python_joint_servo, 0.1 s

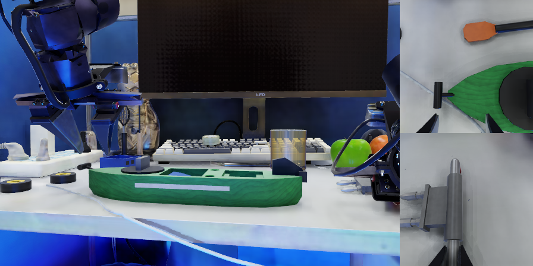R joints 14 103 24 49 23 14, 384 -278 9, 85 -19 -50, -22 -97 -1, 10. L joints -29 99 68 -26 -13 -16, 400 137 75, 53 -6 -85, -13 -99 -1, 38. Camera -33 -16 111, 100 0 -4, 0 -100 0
right.servo_j([0.240, 1.794, 0.415, 0.864, 0.395, 0.239])
right.gripper.move(0.010)
left.servo_j([-0.504, 1.734, 1.190, -0.454, -0.221, -0.273])
left.gripper.move(0.038)

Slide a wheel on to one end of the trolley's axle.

right.gripper.move(0.000)
left.servo_j([-0.443, 1.705, 1.166, -0.437, -0.186, -0.224])
left.gripper.move(0.046)
